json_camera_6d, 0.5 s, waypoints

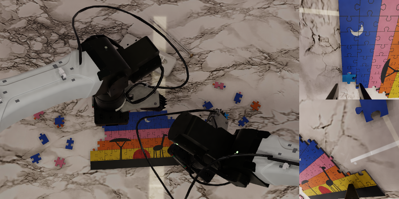R 62 114 852, -38 11 92, 71 67 21, 0. L -78 30 867, -2 36 93, 7 93 -36, 28. Camera 859, 2 -32 -95
{"right": {"position": [0.062, 0.114, 0.852], "rotation": [0.597, -0.731, 0.331, 0.708, 0.674, 0.212], "gripper": 0.000}, "left": {"position": [-0.078, 0.030, 0.867], "rotation": [0.997, -0.058, 0.048, 0.072, 0.930, -0.360], "gripper": 0.028}}

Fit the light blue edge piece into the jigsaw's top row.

{"right": {"position": [0.068, 0.118, 0.856], "rotation": [0.598, -0.730, 0.329, 0.718, 0.671, 0.184], "gripper": 0.000}, "left": {"position": [-0.079, 0.022, 0.839], "rotation": [0.997, -0.059, 0.042, 0.071, 0.930, -0.361], "gripper": 0.028}}
